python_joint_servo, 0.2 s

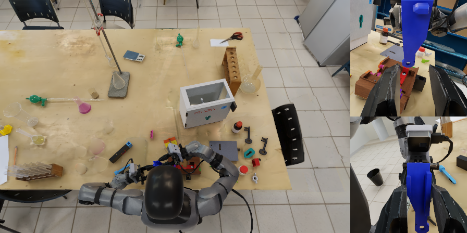R joints -49 -44 35 -22 65 37 50, 165 52 182, -37 91 -18, 91 31 -29, 25. L joints -37 89 -105 -20 -66 -68 -33, 145 79 139, 29 -95 12, -93 -25 26, 30. Camera -12 -25 1024, 44 1 -90, 0 -100 -1
right.servo_j([-0.862, -0.763, 0.619, -0.387, 1.137, 0.643, 0.876])
right.gripper.move(0.025)
left.servo_j([-0.644, 1.560, -1.828, -0.347, -1.143, -1.178, -0.569])
left.gripper.move(0.030)

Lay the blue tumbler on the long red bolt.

right.gripper.move(0.013)
left.servo_j([-0.623, 1.587, -1.849, -0.314, -1.212, -1.231, -0.656])
